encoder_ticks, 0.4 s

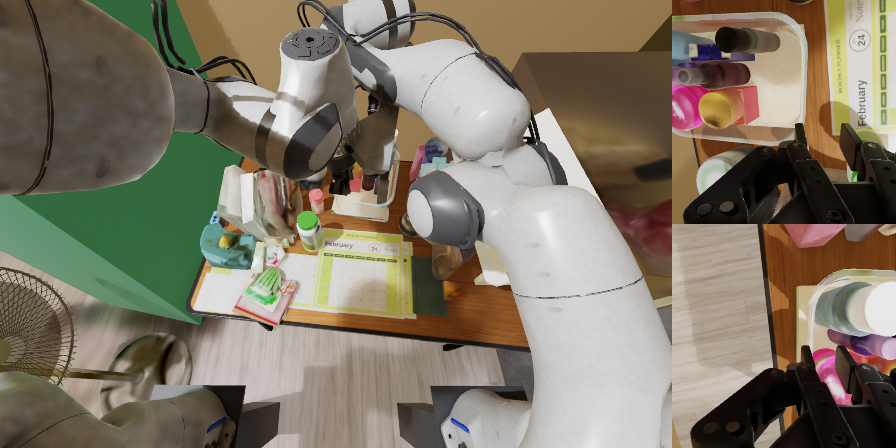R joints 17 67 1 -26 -9 84 -63, 726 -118 172, -14 -17 -98, -97 21 10, 24. L joints -27 3 -7 -131 -1 148 -111, 479 -24 212, 18 -15 -97, -95 21 -21, 33. Camera 75 -3 708, 51 1 -86, 0 -100 -1
2238,2813,2064,1751,1951,3001,1336,24,1741,2082,1971,560,2034,3732,785,33

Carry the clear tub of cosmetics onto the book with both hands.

2238,2812,2064,1748,1951,3001,1336,23,1741,2088,1970,566,2036,3733,783,33
